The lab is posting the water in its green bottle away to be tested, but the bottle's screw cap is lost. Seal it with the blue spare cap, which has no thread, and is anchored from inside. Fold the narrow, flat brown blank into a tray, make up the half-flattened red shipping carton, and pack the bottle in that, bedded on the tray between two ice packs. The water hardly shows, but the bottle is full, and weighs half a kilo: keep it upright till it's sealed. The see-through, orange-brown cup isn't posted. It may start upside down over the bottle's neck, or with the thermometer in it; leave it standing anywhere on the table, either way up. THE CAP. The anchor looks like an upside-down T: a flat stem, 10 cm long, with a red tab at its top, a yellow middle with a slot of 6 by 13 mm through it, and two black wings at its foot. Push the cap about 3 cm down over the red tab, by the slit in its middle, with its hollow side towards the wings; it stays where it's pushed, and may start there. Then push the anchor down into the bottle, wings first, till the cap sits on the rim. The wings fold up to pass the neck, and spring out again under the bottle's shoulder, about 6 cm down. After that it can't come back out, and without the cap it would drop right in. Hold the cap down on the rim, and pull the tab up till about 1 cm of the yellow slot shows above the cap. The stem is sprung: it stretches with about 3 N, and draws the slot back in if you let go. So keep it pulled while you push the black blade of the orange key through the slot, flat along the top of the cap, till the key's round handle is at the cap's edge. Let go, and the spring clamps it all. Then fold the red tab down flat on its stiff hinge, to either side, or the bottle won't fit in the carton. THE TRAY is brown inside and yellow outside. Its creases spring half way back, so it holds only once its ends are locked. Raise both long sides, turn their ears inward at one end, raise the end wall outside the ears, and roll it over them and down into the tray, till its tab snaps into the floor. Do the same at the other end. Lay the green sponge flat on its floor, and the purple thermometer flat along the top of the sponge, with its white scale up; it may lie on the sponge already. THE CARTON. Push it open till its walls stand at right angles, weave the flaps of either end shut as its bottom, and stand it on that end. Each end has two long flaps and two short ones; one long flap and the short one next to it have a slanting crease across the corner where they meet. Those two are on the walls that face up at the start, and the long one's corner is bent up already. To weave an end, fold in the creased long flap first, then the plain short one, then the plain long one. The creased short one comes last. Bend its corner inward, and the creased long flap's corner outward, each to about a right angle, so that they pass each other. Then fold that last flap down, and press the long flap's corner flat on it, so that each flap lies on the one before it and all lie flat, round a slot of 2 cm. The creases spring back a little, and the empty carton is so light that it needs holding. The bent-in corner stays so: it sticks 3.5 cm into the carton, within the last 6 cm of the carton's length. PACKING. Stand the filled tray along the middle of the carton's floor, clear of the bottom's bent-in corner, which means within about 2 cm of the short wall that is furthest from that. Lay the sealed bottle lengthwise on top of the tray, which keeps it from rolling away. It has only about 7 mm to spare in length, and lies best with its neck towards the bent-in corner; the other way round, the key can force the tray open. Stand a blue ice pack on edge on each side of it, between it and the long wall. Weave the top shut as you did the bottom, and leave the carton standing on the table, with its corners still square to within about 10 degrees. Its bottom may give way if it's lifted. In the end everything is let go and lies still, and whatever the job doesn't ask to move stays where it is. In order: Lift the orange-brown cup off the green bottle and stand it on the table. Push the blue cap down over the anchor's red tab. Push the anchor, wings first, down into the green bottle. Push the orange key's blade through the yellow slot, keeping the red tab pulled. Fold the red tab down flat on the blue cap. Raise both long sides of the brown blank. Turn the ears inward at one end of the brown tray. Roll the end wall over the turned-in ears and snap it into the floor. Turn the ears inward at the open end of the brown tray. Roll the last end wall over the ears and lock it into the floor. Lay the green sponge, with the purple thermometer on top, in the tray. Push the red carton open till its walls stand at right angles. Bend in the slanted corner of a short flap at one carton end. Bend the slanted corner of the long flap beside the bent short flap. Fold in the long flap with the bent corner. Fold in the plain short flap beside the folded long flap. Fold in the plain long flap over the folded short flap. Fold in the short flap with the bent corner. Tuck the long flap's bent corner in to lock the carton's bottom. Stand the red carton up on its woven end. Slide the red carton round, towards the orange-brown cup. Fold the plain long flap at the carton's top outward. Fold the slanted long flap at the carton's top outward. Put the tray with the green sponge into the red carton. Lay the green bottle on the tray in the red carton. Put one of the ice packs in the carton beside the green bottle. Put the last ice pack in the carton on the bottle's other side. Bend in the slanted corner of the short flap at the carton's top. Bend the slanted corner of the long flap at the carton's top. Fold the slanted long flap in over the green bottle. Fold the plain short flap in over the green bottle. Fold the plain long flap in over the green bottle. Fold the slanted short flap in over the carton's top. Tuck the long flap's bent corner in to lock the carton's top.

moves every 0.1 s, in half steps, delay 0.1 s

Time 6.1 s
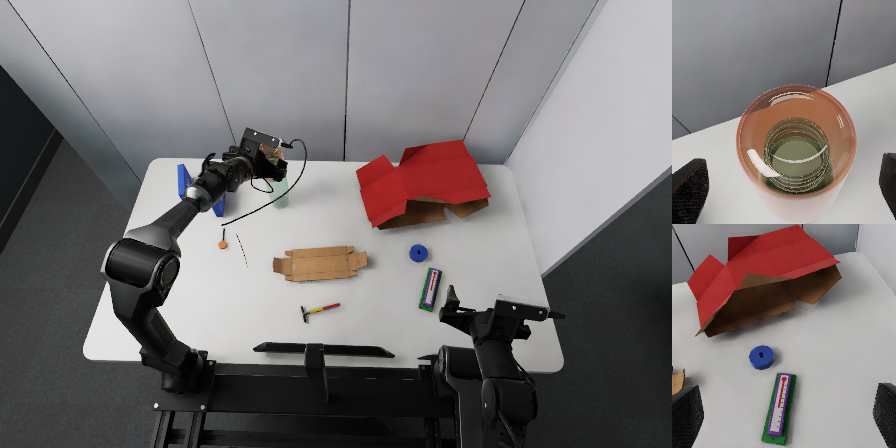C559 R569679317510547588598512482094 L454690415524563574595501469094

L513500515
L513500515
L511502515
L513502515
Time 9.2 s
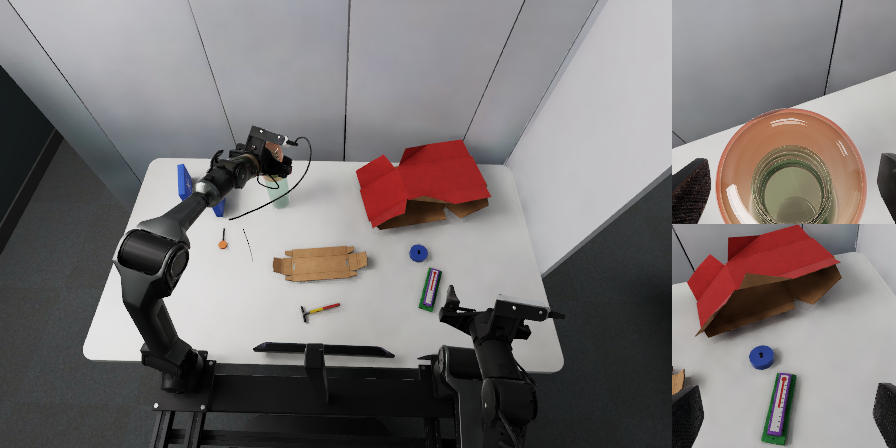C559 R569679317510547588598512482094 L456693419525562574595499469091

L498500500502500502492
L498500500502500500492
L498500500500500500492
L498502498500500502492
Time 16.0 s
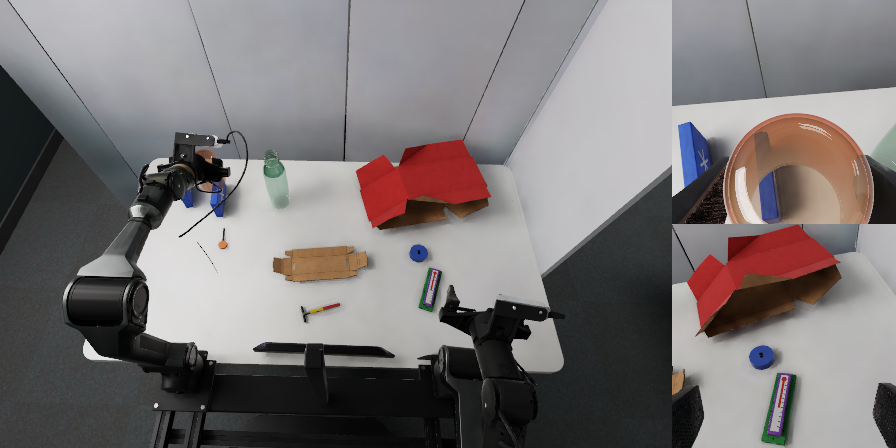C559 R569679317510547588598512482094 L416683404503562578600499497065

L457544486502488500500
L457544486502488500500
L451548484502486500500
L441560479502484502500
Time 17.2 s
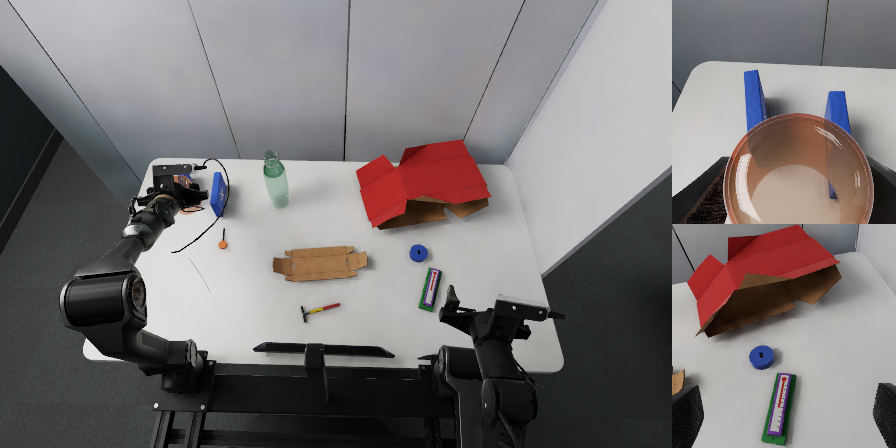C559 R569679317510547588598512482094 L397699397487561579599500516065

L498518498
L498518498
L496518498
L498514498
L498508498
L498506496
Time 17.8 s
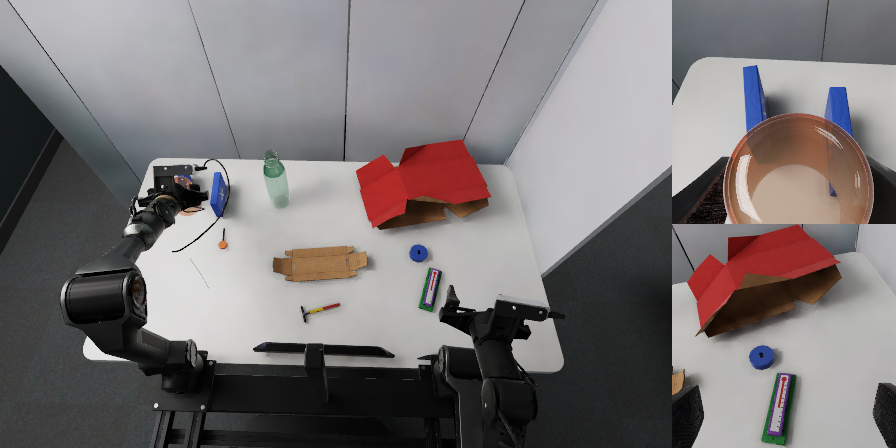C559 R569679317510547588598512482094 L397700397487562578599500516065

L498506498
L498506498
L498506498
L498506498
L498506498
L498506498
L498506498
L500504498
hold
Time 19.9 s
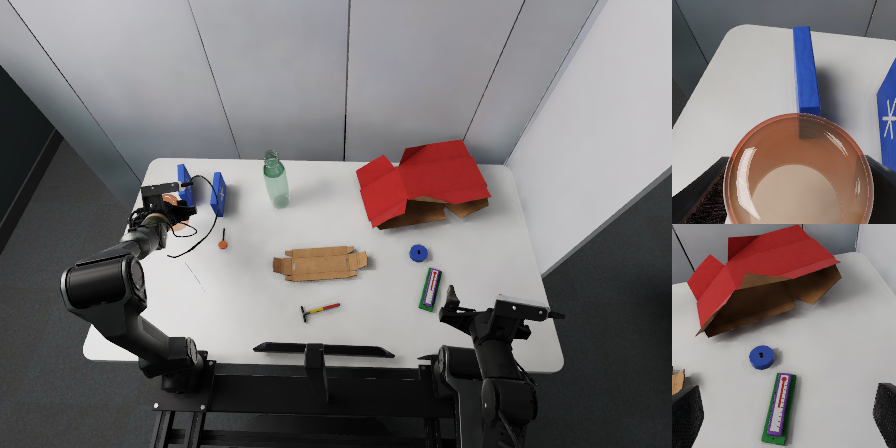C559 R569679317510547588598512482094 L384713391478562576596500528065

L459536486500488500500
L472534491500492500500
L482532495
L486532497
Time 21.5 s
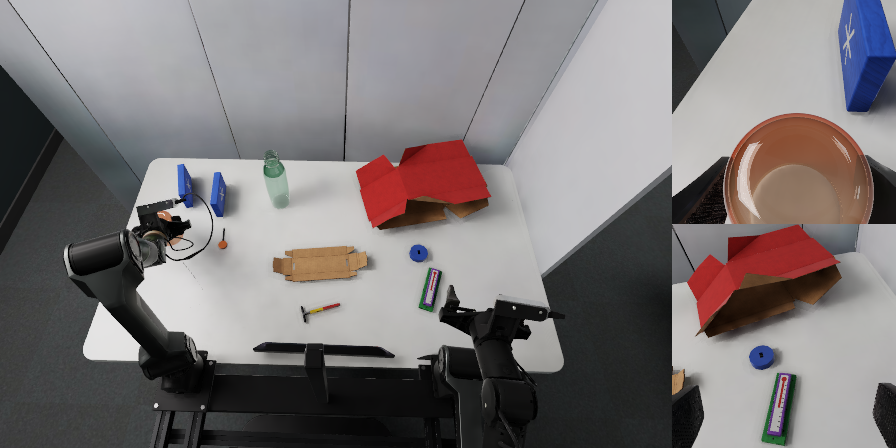C559 R569679317510547588598512482094 L375728388473561574594499535065

L502502498498500500522
L502502500498500500522
L500502500498500500512
hold
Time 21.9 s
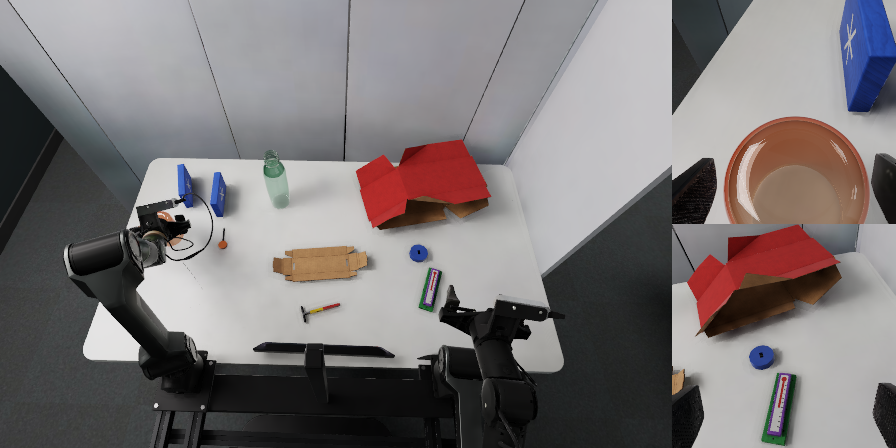C559 R569679317510547588598512482094 L375728388472561574593499536086

hold
hold
hold
hold
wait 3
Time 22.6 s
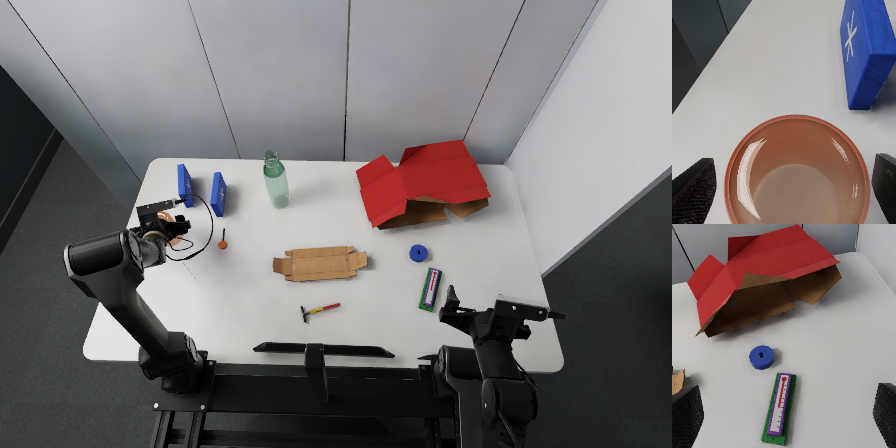C559 R569679317510547588598512482094 L375729388472562574593499536086

hold
hold
hold
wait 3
R499510516500492494474 L509480480
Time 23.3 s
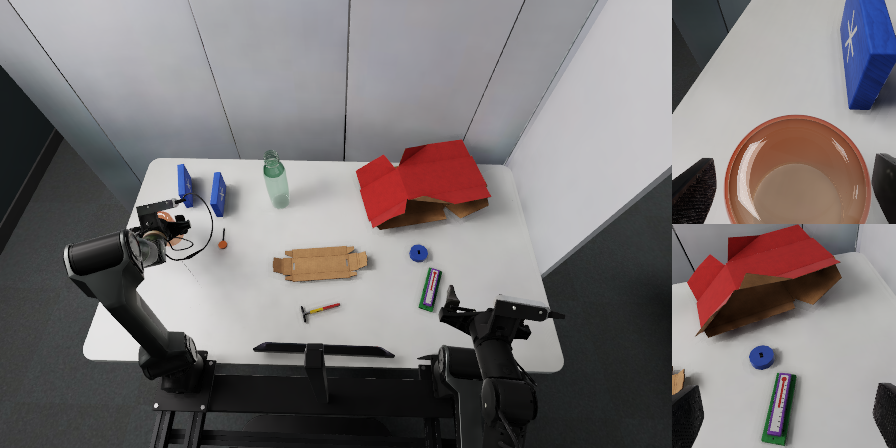C559 R569679317510547588598512482094 L375729388472562573593499536086

R498520532499484486474 L516458457
R498528546501480482487 L523446441
R501530554499478476500 L535446438500504500500
R501530556497478474500 L545450440502508500500
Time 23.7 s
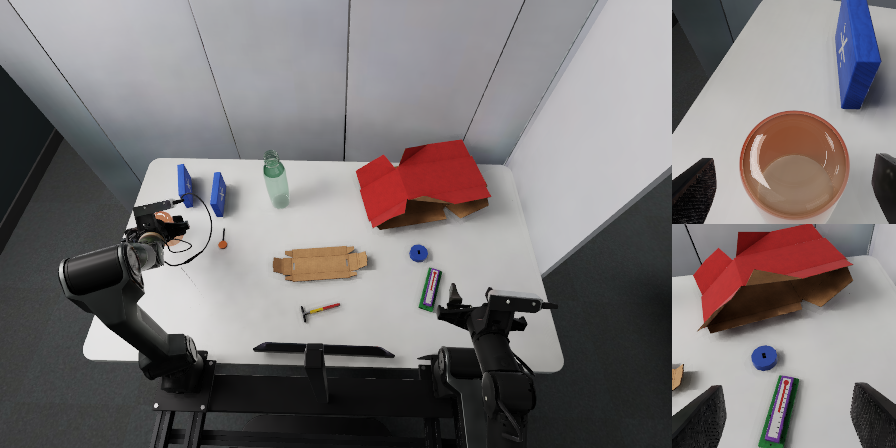C559 R568683321506546588599507490069 L377721383472561574593499536086

R501528556497480472500 L549454446502510500500
R501530558495484472500 L566462459504520504500
R499532560495486470500 L579472472504526506500
R499530556495488472500 L579480480506528506500
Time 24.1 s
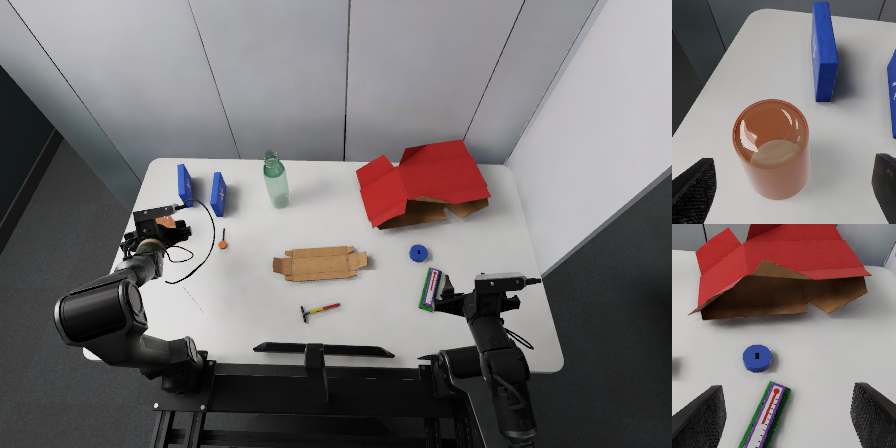C559 R568688330503549587600492501069 L385713376476558578596500529086

R499532558493488472500 L581480482508530506500
R497534562489486471500 L583478482510530506500
R497530556489488475500 L575478486510528506500
R499534560489486473500 L575476486512530505500
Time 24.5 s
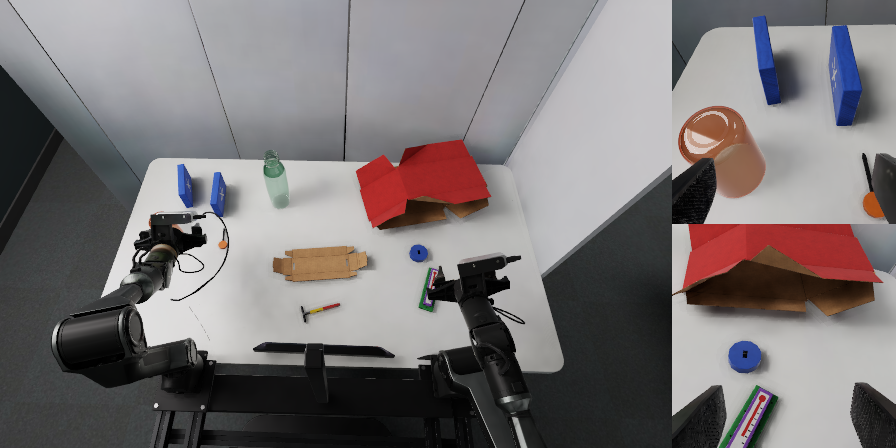C559 R568694339504554584597478509069 L398709373487555583599503513086

R499540566487484473500 L579474486512532505500
R499538562489484475500 L573478486512530505500
R497546560491480478500 L571478486512528503500
R497552560491478480500 L573478486512528503500
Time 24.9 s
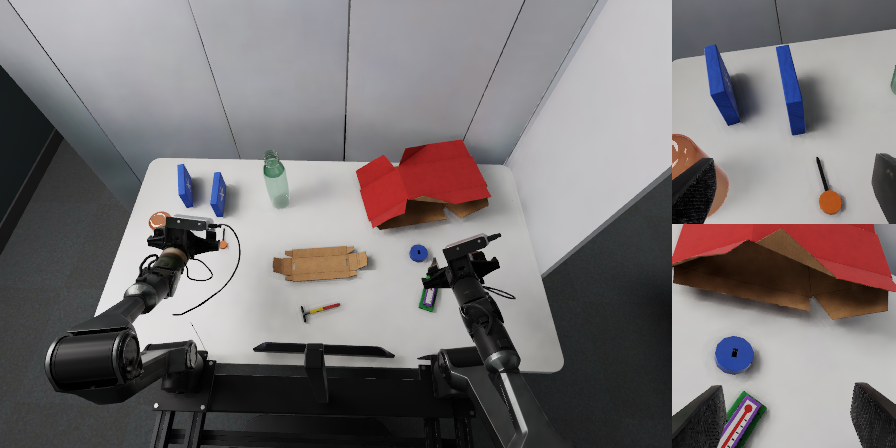C559 R567701349506560580593467518069 L410706372499550587600506497086

R497554556491476482500 L571476486512528503500
R492566540491476488500 L577476486512532503500
R495546522494478496500 L553484487508524502500
R493554512492474504500 L561482485510526502500
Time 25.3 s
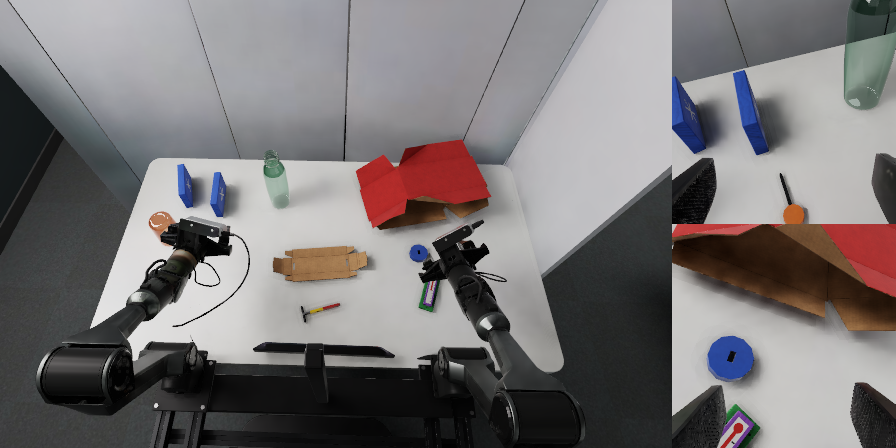C559 R567710357502564577587461530069 L420702371512545588598509483086

R494548508492478508500 L553486487508522502500
R486558505487474519500 L565494475506528502500
R482564503485474525500 L572504464504532502500
R486552503487480525500 L566508465502530502500
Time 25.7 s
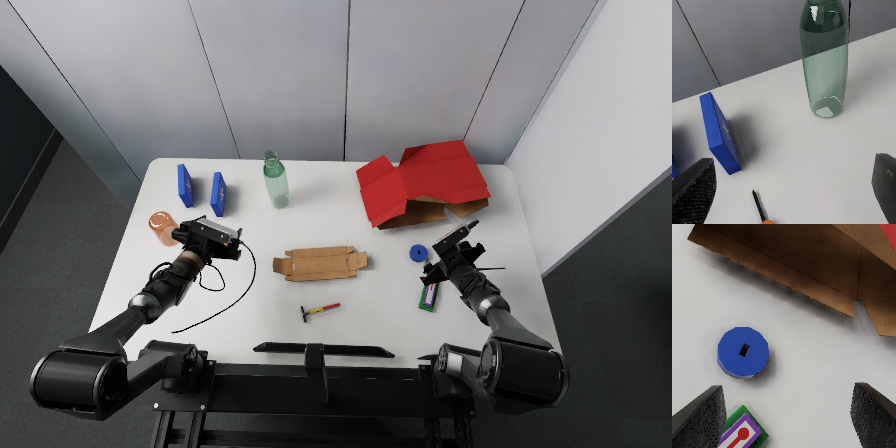C559 R566719359490568573584467542069 L429700369523543587595511470086

R488538505491484524500 L562522457498530502500
R492532508493486524500 L560532449494530502500
R492530508491486524500 L559538443492530502500
R492532508491486526500 L561542441490530502500
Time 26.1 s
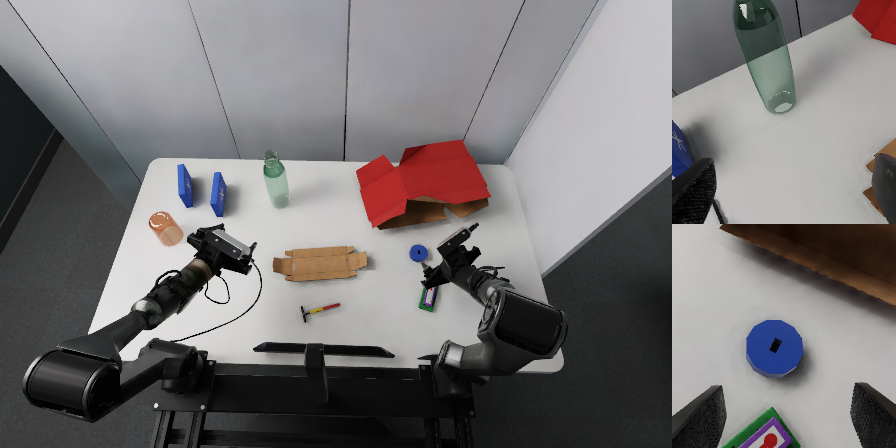C559 R565726359474570567584483551069 L439704363536545581588513454086

R492532506491488530500 L559542441490530502500
R492530504491490528500 L553538447492528502500
R494516504495494518500 L551542445488530505500
R496506502498496508500 L555546441486532507500
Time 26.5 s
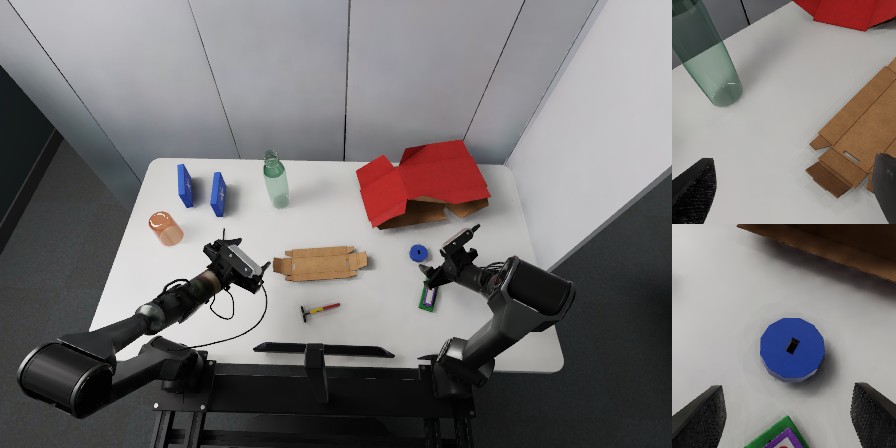C559 R564731360460568561583498556069 L449710354547550572579512440086

L548540450488528505500
L547544446486530505500
L549546444484532507500
L544540448486528505500
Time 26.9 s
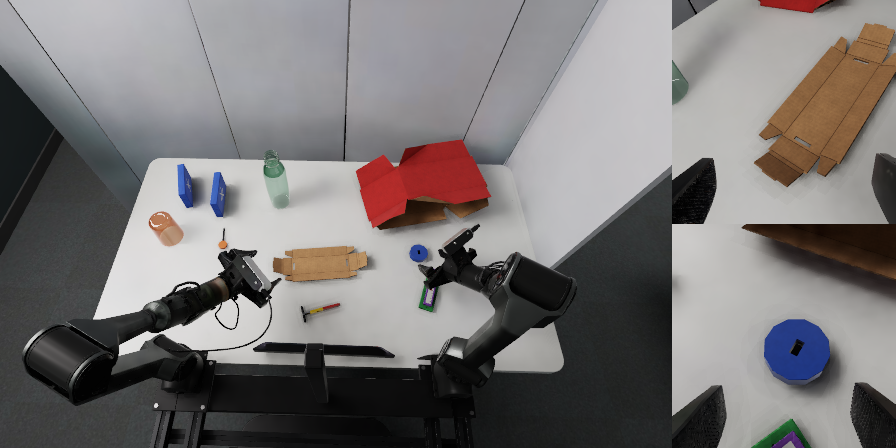C559 R563731360458568561582500557069 L457716347556557560568511427086

L545540446486530507500
L549542444484532507500
L542534452486526505500
L544530456488526505500
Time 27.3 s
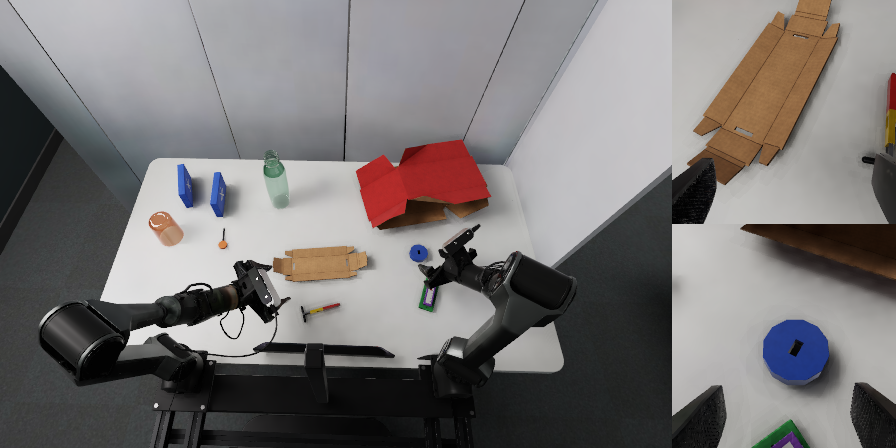C559 R564731360458567561582500557069 L463723339562564545554508416086

L544528458490526502500
L544526460490526502500
L531516470492518500500
L527512475494516500500
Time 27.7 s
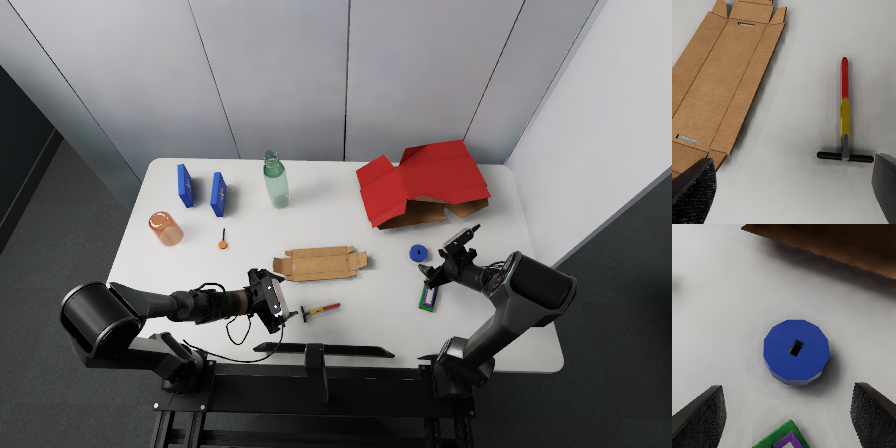C559 R564731360457567561582500557069 L469728333565569533542504409086

L525514475494514500500
L525514475494514500500
L523512479494514500500
L519508481496512500500
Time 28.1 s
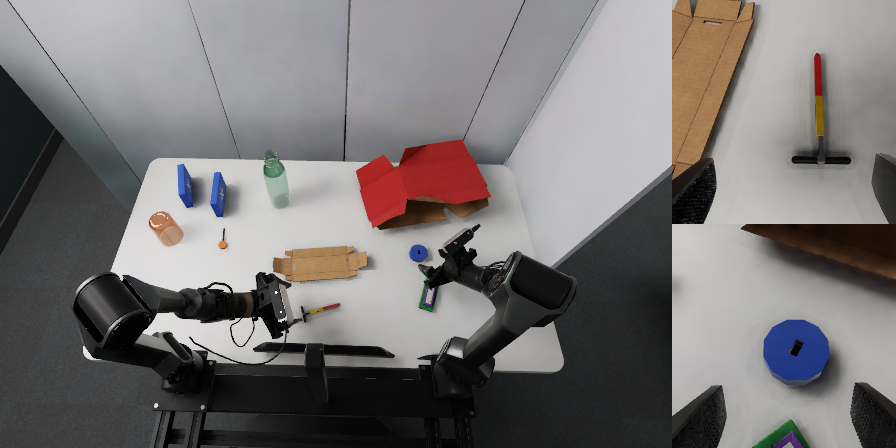C559 R564731360457567561582500557069 L473730329566571526536502407086

L517508481496510500500
L517508481496510500500
L517508483496508500500
L515506485496508500500
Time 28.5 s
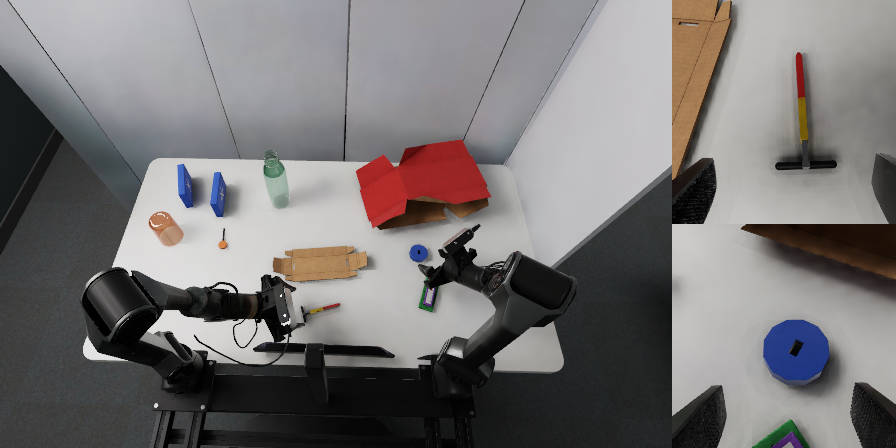C559 R564731360457567561582500557069 L475732327566572522530501405086

L509504490496506498500
L506502492
L504502494
L504500494
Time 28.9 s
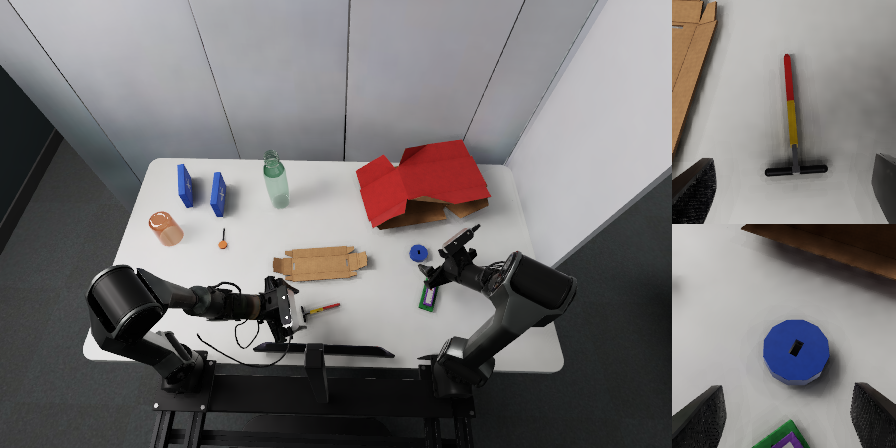C559 R564731360457567561582500557069 L476733326566573519527500404086

L504500496
L504500496
L502500496
L502498498
hold
L502498496
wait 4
R491518518 L520516501500500498495
R482530533 L532530506500498498495
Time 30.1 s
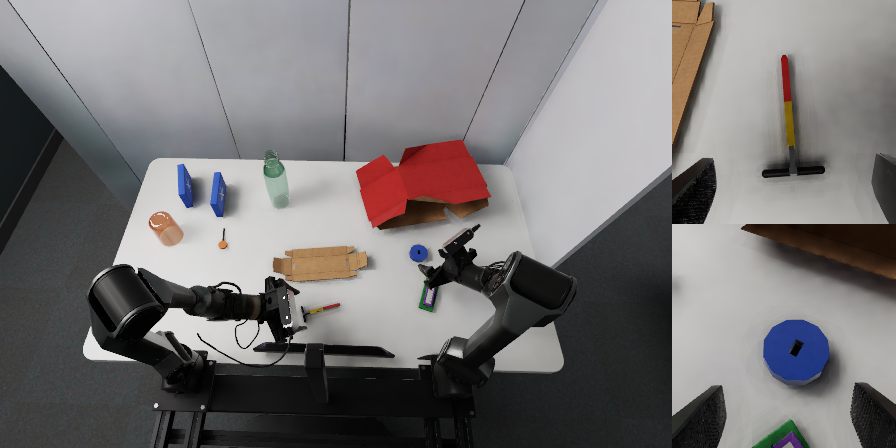C559 R563732360457567560582501557069 L477733326567572518527499404085

R478536541 L539534510502498500492
R486528535 L533526510502498498492
R489524529 L528520509502500498492
R489520523 L524518507502500500492
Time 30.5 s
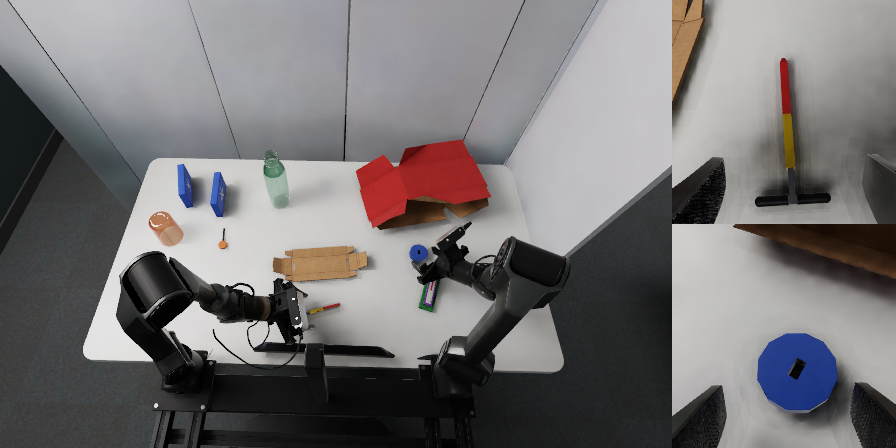C559 R560737365457567560582502557069 L481738327566572518528499404074

R489518521 L520518505502500500492
R493514516 L516514503502500500492
R495512514 L514512503500500500492
R493512512 L514512503500500500492
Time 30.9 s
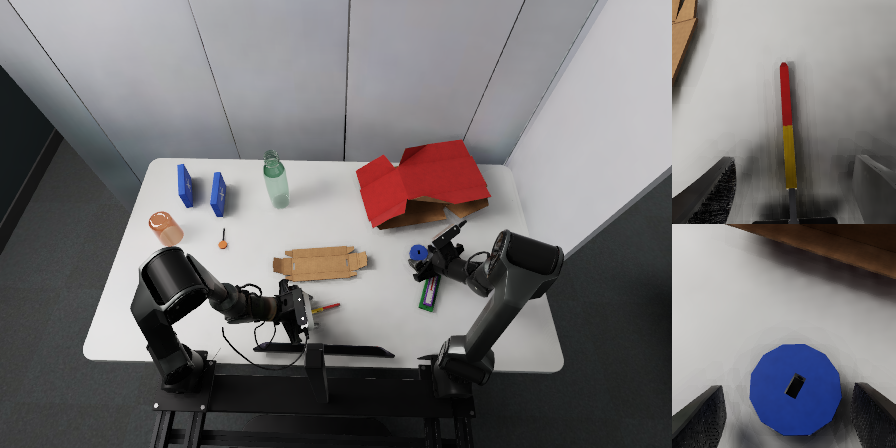C559 R559740368457567560582501557069 L484741327566572519528499404062

R491512514 L514512503500500500492
R491510514 L514512503502500500492
R493508512 L512510501502500500492
R494504508 L508506502502502500492
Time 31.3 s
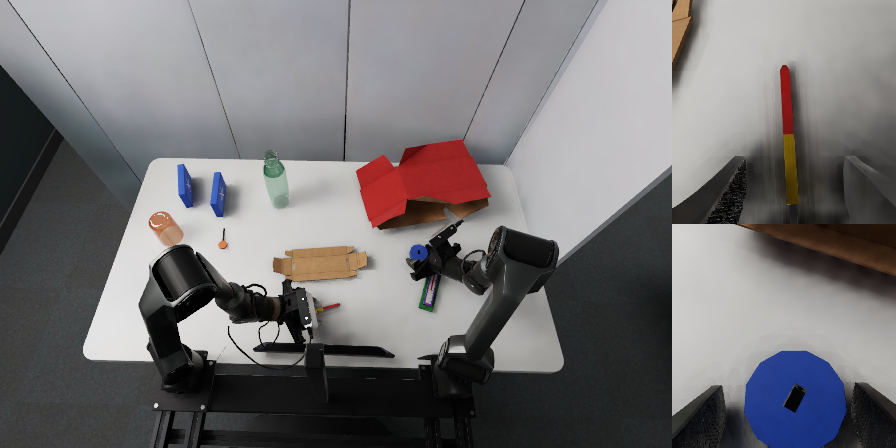C559 R558742370457568560582501557069 L486743328567572519528499404050

R496500506 L502506500500502500492
R498498504 L498506498500500502495
R498498504 L498506498
L498506498
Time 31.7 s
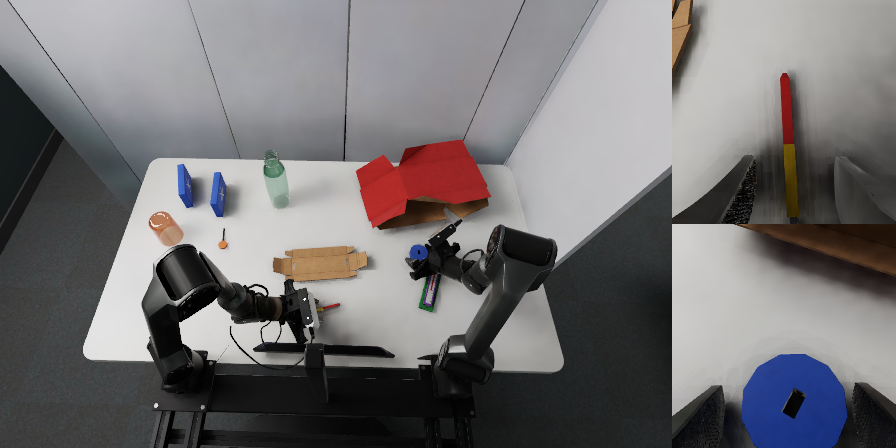C559 R558743370458568560582501557069 L487743328567571519528499404041

L498506498
L496506498
L496506498
L498506498
L498506498
L496506498
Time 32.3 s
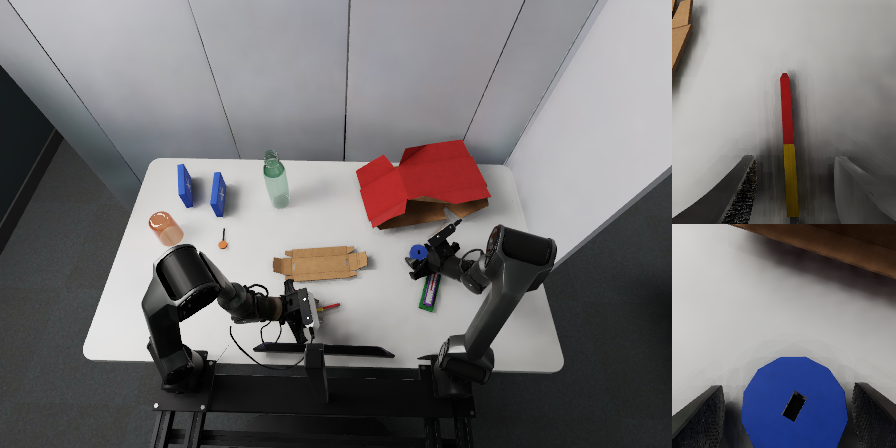C559 R557743371458568560582501557069 L487743328567571519528499404041

L496506498
L496506498
R500500500500500502460 L496506498500502502460
R500500500500500502460 L494508498500502502460
